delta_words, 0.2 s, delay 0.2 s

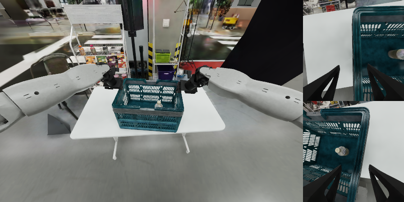R 196 442 545, -23 85 47, 97 21 10, 64. L -235 450 592, 5 88 47, 100 0 -10, 65. Base. Camera 723, 0 70 72, 100 0 0

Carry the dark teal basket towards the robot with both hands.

R right 21 up 26 near 9 tipaway 2 ccw 7 open 1 L left 17 up 35 near 9 tipaway 2 open 1 B500500500
